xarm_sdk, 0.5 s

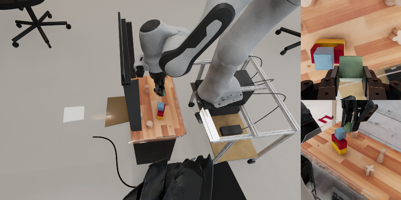R 269 20 141, -16 5 -99, -33 -94 0, 28. Camera 396 537 819, -8 -57 -82, -99 14 1
arm.set_servo_cartesian([268.7, 20.1, 140.6, 179.9, 9.8, -19.3])
arm.set_gripper_position(276)

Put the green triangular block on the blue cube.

arm.set_servo_cartesian([270.6, 57.7, 130.0, 179.9, 9.4, -19.6])
arm.set_gripper_position(0)
